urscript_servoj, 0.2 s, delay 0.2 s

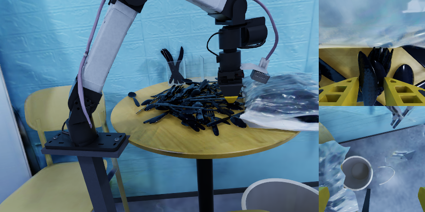R joints -13 76 99 -83 -6 -12, 276 -374 313, 50 0 -87, 1 -100 1, 94. L joints -57 126 98 -62 3 34, 223 -26 31, -3 -3 -100, -100 1 3, 26. Camera -416 -4 283, 88 27 -38, 25 -96 -12
servoj([-0.2342, 1.3343, 1.7234, -1.4535, -0.1096, -0.2107]) # right
rq_move(0) # right
servoj([-0.9996, 2.1942, 1.7088, -1.0833, 0.0475, 0.5897]) # left
rq_move(185) # left

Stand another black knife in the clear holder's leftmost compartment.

servoj([-0.9998, 2.1965, 1.7237, -1.0878, 0.0433, 0.5895]) # left
rq_move(215) # left
